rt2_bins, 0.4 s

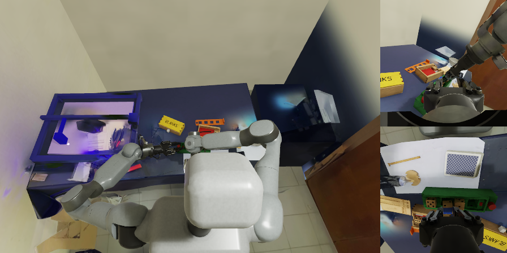R 518 -23 72, 41 -11 -91, 2 99 -11, 28. L 473 81 158, 30 -90 -31, -85 -40 35, 45. Camera -87 24 1347, 50 0 -86, -1 -100 -1

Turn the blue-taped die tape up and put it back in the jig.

0 126 126 126 141 114 127 255 128 128 128 128 128 128 126
